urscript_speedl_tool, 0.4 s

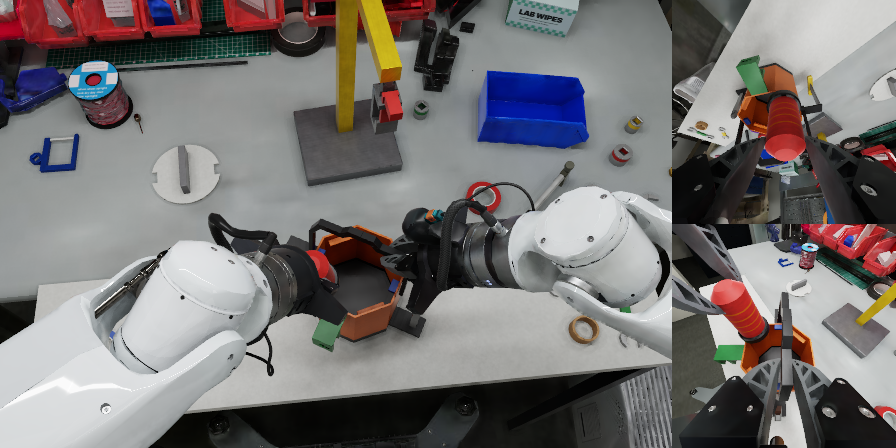R 68 699 298, -59 75 30, 45 0 89, 9. L -26 677 275, 32 83 46, -79 -4 61, 42. Camera 899, 0 90 44, 100 0 0

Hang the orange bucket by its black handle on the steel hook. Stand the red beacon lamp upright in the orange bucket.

speedl(in_tool([0.000, 0.000, 0.000, 0.00, 0.00, 0.00]), a=5) # right
rq_move(255) # right
speedl(in_tool([-0.011, -0.031, 0.014, -0.09, -0.03, -0.16]), a=5) # left
rq_move(255) # left
